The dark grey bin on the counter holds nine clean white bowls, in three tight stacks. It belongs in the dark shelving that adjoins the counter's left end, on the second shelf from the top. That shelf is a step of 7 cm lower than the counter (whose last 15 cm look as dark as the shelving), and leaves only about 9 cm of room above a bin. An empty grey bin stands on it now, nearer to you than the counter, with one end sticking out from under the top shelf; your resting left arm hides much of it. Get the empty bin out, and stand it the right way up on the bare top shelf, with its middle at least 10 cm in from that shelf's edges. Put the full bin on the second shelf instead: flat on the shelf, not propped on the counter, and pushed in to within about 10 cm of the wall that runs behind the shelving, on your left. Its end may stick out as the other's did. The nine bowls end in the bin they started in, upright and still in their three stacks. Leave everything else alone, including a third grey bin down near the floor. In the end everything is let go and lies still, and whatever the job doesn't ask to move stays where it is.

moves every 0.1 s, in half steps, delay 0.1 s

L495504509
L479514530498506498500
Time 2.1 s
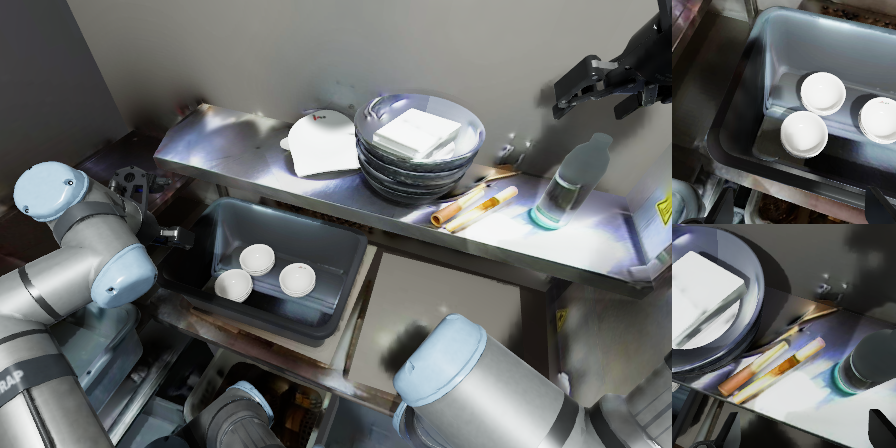C546 R591559363501587550600500499087 L413637366502588547600501495087

L457532565495510494500
L433558604493518491500
L411586641491524489500
L396618669490528487500
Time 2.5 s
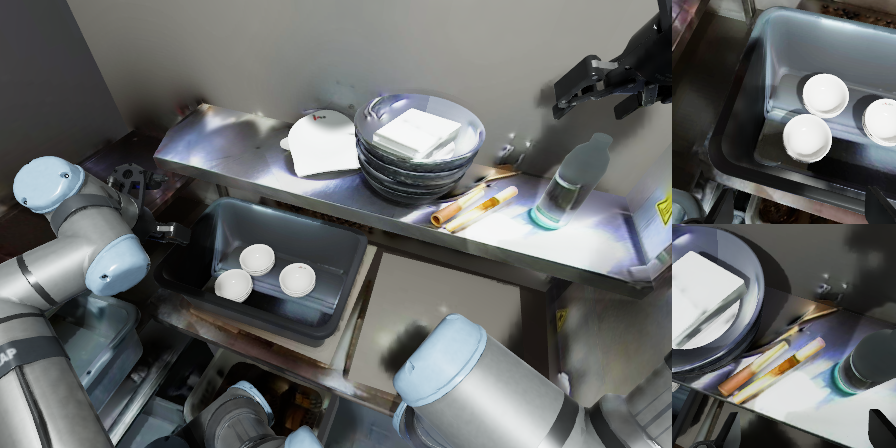C546 R591559363501587550600500499087 L407642374506589545600498490087

L390652685488532485500
L416628646490526487500
L419648644492526487500
L429660635492526487500
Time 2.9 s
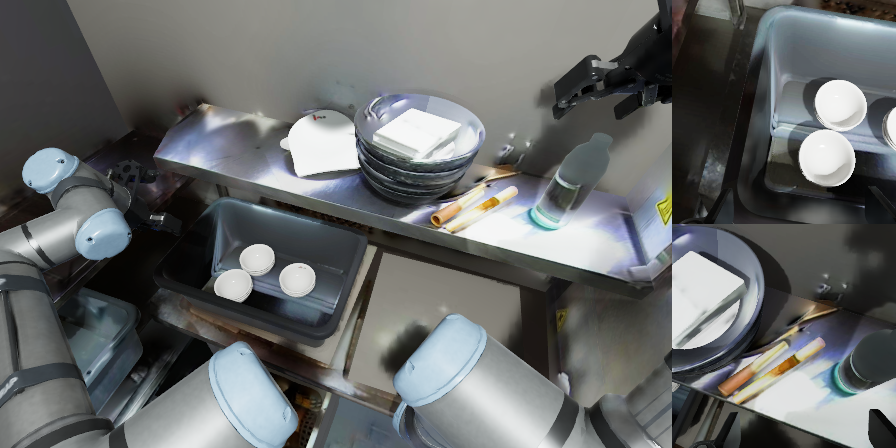C546 R591559363501587550600500499087 L395658394516590539597492479087

L434672630492526487500
L445666617495522489500
L460638589495518491500
L474594559497512494500
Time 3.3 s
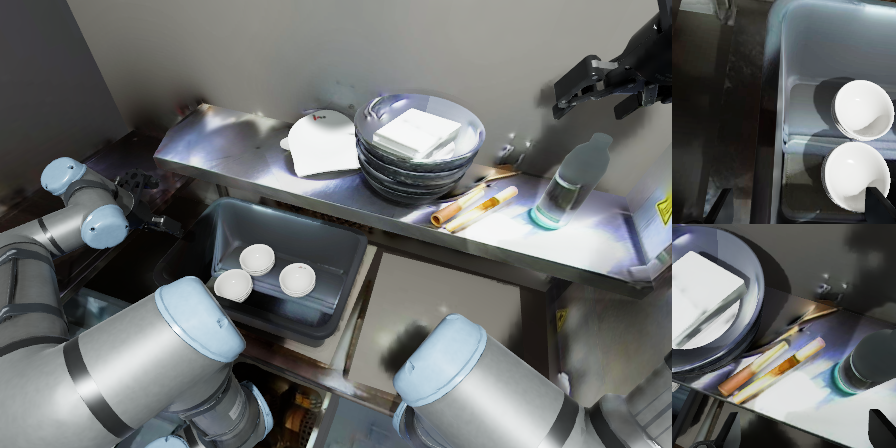C546 R591559363501587550600500499087 L387677409524591535594486470087

L486558536498508496500
L494530519
L497514510
L499506506
